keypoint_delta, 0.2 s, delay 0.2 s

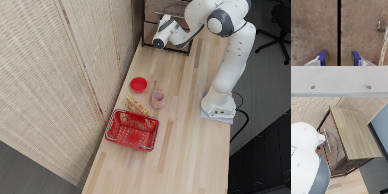R 151 968 1167, 26 34 90, -9 94 -33, 50. Camera 1226, 0 85 53, 100 0 0

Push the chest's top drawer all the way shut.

R491514470500504499501496503
